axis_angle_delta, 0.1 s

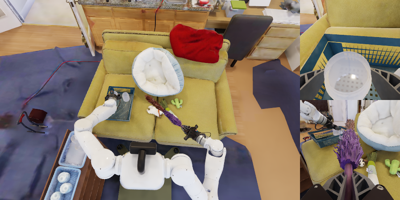R 337 -264 208, 61 69 -38, 75 -66 0, 6. L 673 344 84, 78 12 -62, 12 -99 -3, 64. Camera -109 -45 1403, 49 3 -87, 6 -100 0

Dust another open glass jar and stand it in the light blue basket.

right position: 0.4 0.7 0.0; rotation: 0.09 0.10 0.99 0.4; gripper: 0.0
left position: -1.7 -0.9 4.2; rotation: 0.82 -0.21 -0.54 8.9; gripper: 2.4
